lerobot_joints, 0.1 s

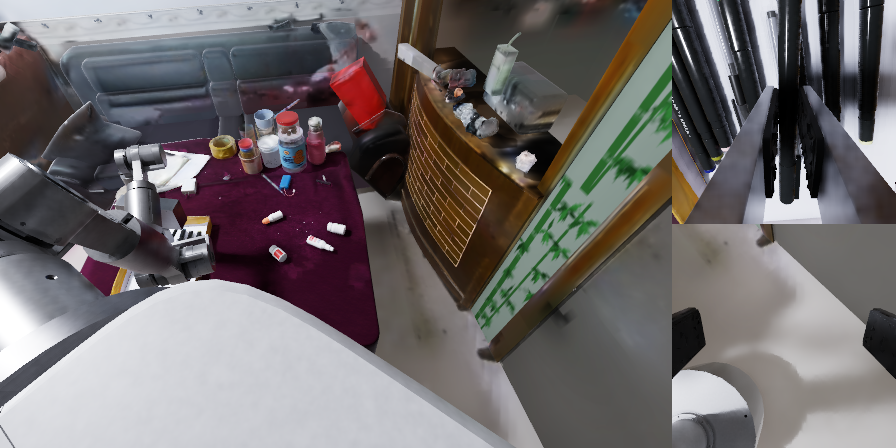R joints 90 -81 -85 -108 10 83 -1, 361 -370 52, 43 1 -90, -2 -100 -1, 94. L joints -106 -70 40 -80 3 105 24, 261 839 70, -3 4 -100, 49 -87 -5, 10. Torso joints 343. Base. Head 34 49. Camera 50 36 870, 54 38 -75, 57 -82 -1
{"right_j1.pos": 89.8, "right_j2.pos": -81.2, "right_j3.pos": -85.2, "right_j4.pos": -107.9, "right_j5.pos": 10.4, "right_j6.pos": 82.7, "right_j7.pos": -0.6, "right_grip.pos": 100, "left_j1.pos": -106.2, "left_j2.pos": -69.6, "left_j3.pos": 40.2, "left_j4.pos": -79.5, "left_j5.pos": 2.7, "left_j6.pos": 104.6, "left_j7.pos": 24.0, "left_grip.pos": 11, "t1.pos": 342.9, "forward.pos": 0.0, "left.pos": 0.0, "turn_left.pos": 0.0, "pan.pos": 34.4, "tilt.pos": 48.6}

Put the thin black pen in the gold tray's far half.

{"right_j1.pos": 89.8, "right_j2.pos": -81.2, "right_j3.pos": -85.2, "right_j4.pos": -107.9, "right_j5.pos": 10.4, "right_j6.pos": 82.7, "right_j7.pos": -0.6, "right_grip.pos": 100, "left_j1.pos": -109.1, "left_j2.pos": -67.5, "left_j3.pos": 34.8, "left_j4.pos": -74.0, "left_j5.pos": 4.4, "left_j6.pos": 102.6, "left_j7.pos": 21.8, "left_grip.pos": 1, "t1.pos": 342.9, "forward.pos": -0.1, "left.pos": 0.0, "turn_left.pos": 0.0, "pan.pos": 34.4, "tilt.pos": 48.6}
